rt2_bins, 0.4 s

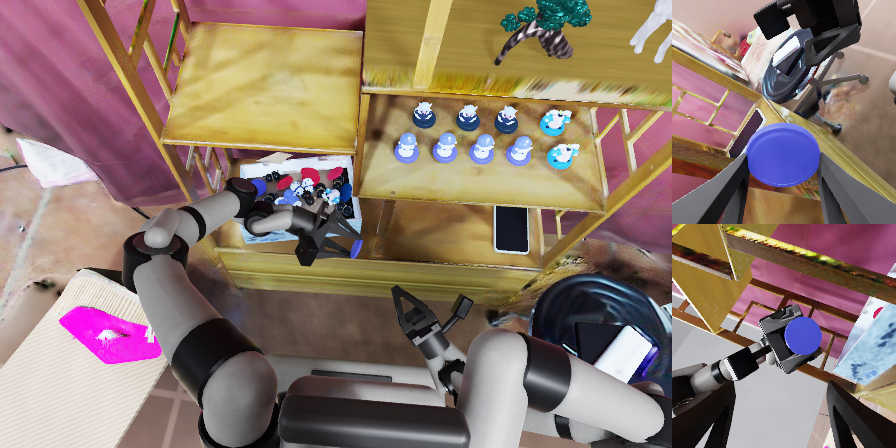R 263 -75 164, 73 62 31, 40 -2 -92, 58. L 355 21 173, -24 -92 -31, -54 39 -75, 43. Camera -28 40 1135, 41 1 -91, 6 -100 1

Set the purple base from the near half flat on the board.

0 128 128 128 128 128 128 93 107 109 134 90 153 143 148
